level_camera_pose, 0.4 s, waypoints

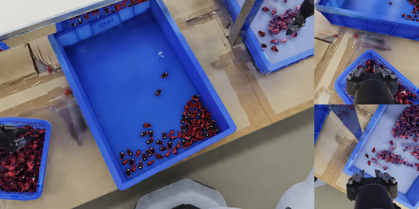R 448 964 518, 0 100 0, 58 0 82, 36. L -420 1040 174, 30 91 27, 67 0 -74, 27. Camera 1132, 0 97 26, 100 0 0
R612741379500600500558500582036 L395760293530591527567500426027

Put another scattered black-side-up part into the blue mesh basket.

R612741379500600500558500582037 L415746298530591529570500429037
